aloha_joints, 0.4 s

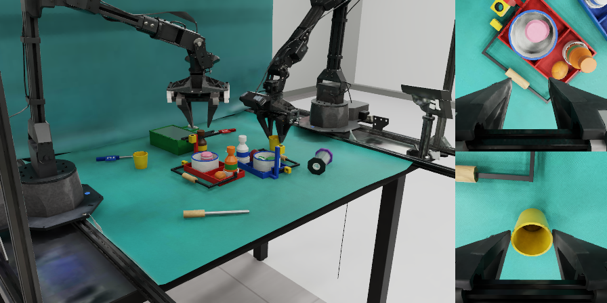R joints -1 -4 49 0 45 -2, 6 -220 43, 0 0 -100, 100 1 0, 42. L joints -6 4 15 9 63 -56, -14 79 152, 13 -15 -98, -70 -72 2, 36. Camera -876 703 463, 72 -60 -35, -64 -77 0
[-0.111, 0.072, 0.267, 0.163, 1.102, -0.977, 0.55, -0.021, -0.068, 0.858, 0.005, 0.781, -0.028, 0.64]

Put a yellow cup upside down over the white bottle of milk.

[-0.111, 0.072, 0.267, 0.163, 1.102, -0.977, 0.56, -0.025, -0.125, 0.826, 0.008, 0.837, -0.034, 0.43]
